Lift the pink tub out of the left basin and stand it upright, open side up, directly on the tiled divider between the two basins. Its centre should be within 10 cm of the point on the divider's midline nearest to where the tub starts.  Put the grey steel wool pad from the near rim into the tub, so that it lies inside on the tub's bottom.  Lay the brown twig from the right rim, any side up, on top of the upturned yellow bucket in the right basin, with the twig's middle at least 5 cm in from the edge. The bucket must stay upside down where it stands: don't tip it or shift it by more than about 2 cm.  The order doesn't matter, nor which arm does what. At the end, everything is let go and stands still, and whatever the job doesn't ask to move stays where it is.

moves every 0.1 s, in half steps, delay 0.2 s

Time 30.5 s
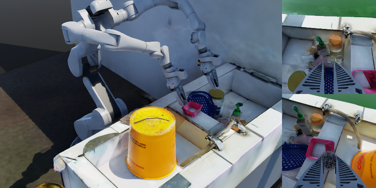C535 R567782638542588478454499411039e459681622 L618769661538589475436506423027e550647741

R538518521
R518534513
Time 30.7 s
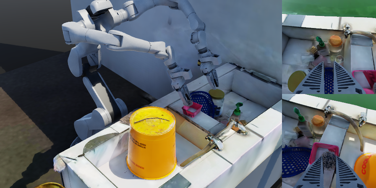C535 R575784639541588477453499412039e463686630 L618769661538589475436506423027e550647741

R514542499e505552534
R515544498e502556540
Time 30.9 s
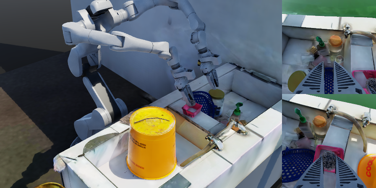C535 R578786641541588477452500412039e466690636 L618769661538589475436506423027e550647741

R505532507
R502526504
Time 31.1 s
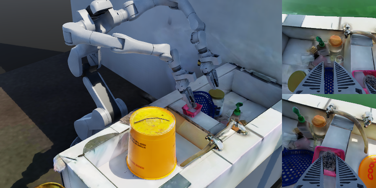C535 R580790640541588477452500412039e466695640 L618769661538589475436506423027e550647741

R503524500
R500526503
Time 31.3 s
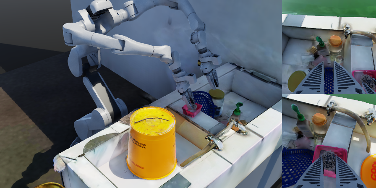C535 R580792640541588477452500412039e466698643 L618769661538589475436506423027e550647741

R497524503
R497520500
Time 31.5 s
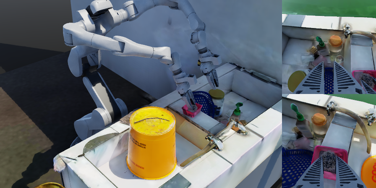C535 R581794640541588477452500412039e466701644 L618769661538589475436506423027e550647741

R497518500
R497518500
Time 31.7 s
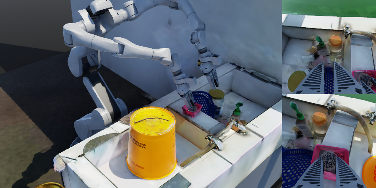C535 R581796640542588478452500412039e466703646 L618769661538589475436506423027e550647741

R497516500
R499516499
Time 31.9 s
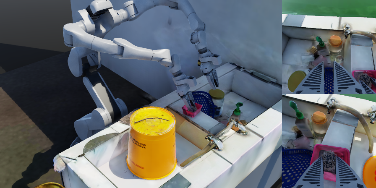C535 R581797640542588478452500412039e466705648 L618769661538589475436506423027e550647741

R499512499
R499508501
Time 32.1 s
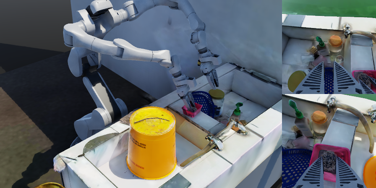C535 R581798640542588478452500412039e466707649 L618769661538589475436506423027e550647741

hold
hold
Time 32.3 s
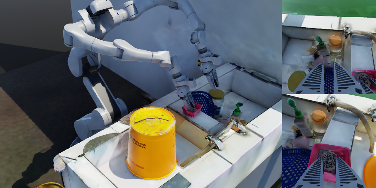C535 R581799640542588478452501412039e465708650 L618769661538589475436506423027e550647741

hold
hold
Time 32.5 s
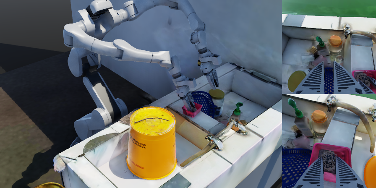C535 R581799640542588478452501412039e465708650 L618769661538589475436506423027e550647741

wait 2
R500500500500500500516
R500500500500500500516
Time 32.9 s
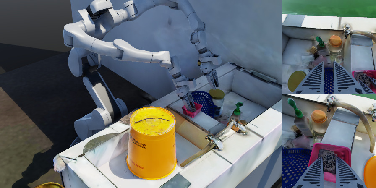C535 R581799640542588478452500412039e465708650 L618769661538589475436506423027e550647741

R500500500500500500514
hold
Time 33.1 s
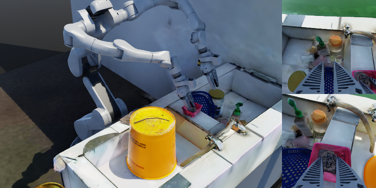C535 R581799640542588478452500412050e465708650 L618769661538589475436506423027e550647741

hold
hold
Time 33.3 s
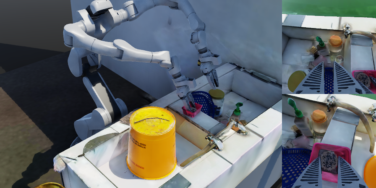C535 R581799640542588478452500412052e465708650 L618769661538589475436506423027e550647741

hold
R499482501
R496466502
R494446500
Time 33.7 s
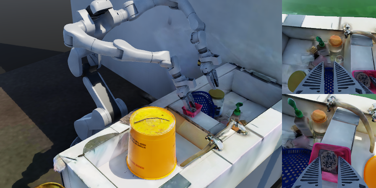C535 R581799640541588478453500412052e465708650 L618769661538589475436506423027e550647741

R494438497
R492434500
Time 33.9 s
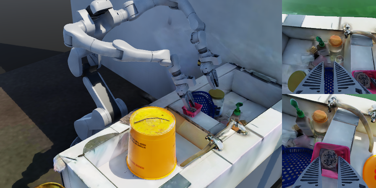C535 R580796642541588478453500412052e465707646 L618769661538589475436506423027e550647741

R487434502
R483436504
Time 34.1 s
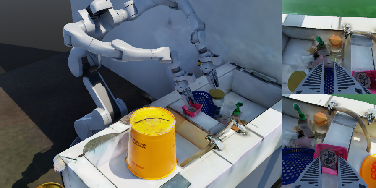C535 R579790642541588478453500412052e464704641 L618769661538589475436506423027e550647741

R483438504e494438449
R482438502e496420451
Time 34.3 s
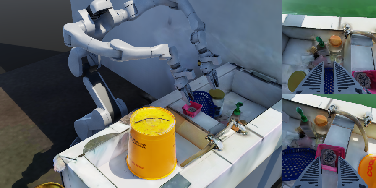C535 R577784643541589478453500412052e464701637 L618769661538589475436506423027e550647741

R487428499
R497450497
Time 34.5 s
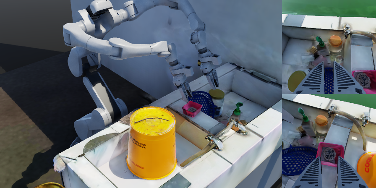C535 R574780645540589479453500412052e463696632 L618769661538589475436506423027e550647741

R500480492
R497498495
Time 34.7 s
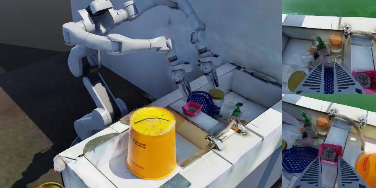C535 R574773645542588479453501412052e463690629 L618769661538589475436506423027e550647741

R497500497
hold
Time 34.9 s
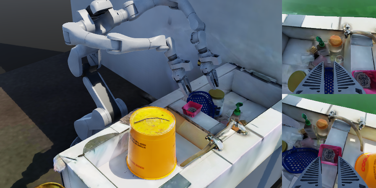C535 R574772645542588478453501412052e463689629 L618769661538589475436506423027e550647741

hold
hold
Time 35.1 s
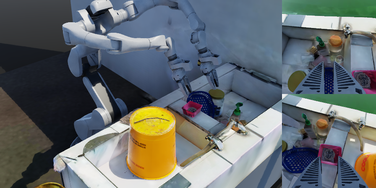C535 R573772645542588478453501412052e462689628 L618769661538589475436506423027e550647741

hold
hold
hold
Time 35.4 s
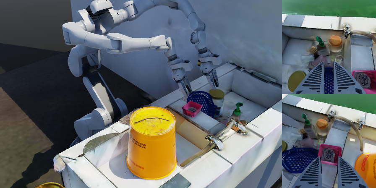C535 R573772645542588478453501412052e462689628 L618769661538589475436506423027e550647741

hold
hold
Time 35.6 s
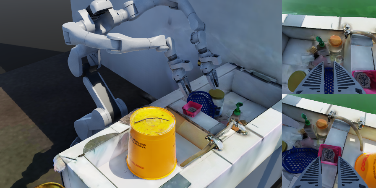C535 R573772645542588478453501412052e462689628 L618769661538589475436506423027e550647741

hold
hold
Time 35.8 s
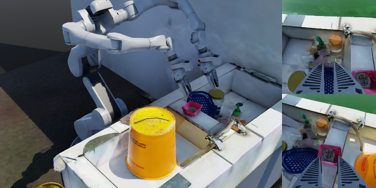C535 R573772645542588478453501412052e462689628 L618769661538589475436506423027e550647741

hold
hold
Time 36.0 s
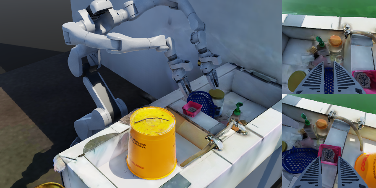C535 R573772645542588478453501412052e462689628 L618769661538589475436506423027e550647741

hold
hold
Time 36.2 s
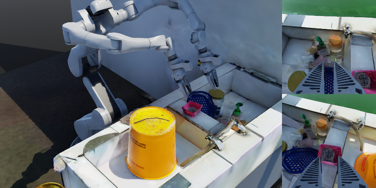C535 R573772645542588478453501412052e462689628 L618769661538589475436506423027e550647741

hold
hold
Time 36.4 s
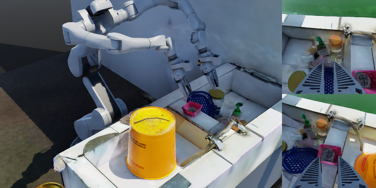C535 R573772645542588478453501412052e462689628 L618769661538589475436506423027e550647741

hold
hold
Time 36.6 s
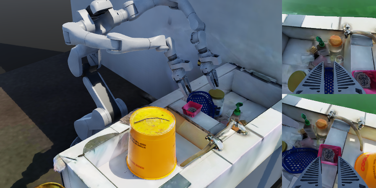C535 R573772645542588478453501412052e462689628 L618769661538589475436506423027e550647741

done
